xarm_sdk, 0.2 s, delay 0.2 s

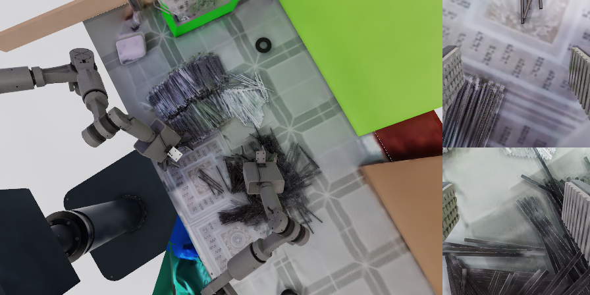R 595 -88 113, 24 53 -81, 85 -51 -8, 60. L 395 14 122, 15 -33 -93, -95 -31 -5, 61. Camera 466 -110 1049, 5 9 -99, 84 -54 -1
right.set_servo_cartesian([594.5, -88.4, 113.1, -174.1, -35.3, 55.5])
right.set_gripper_position(629)
left.set_servo_cartesian([394.8, 14.5, 122.2, -177.1, -21.2, -73.1])
left.set_gripper_position(642)

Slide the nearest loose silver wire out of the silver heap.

right.set_servo_cartesian([602.2, -66.9, 110.2, -174.8, -37.7, 59.4])
right.set_gripper_position(654)
left.set_servo_cartesian([394.1, -14.3, 120.3, -176.3, -22.4, -77.9])
left.set_gripper_position(649)
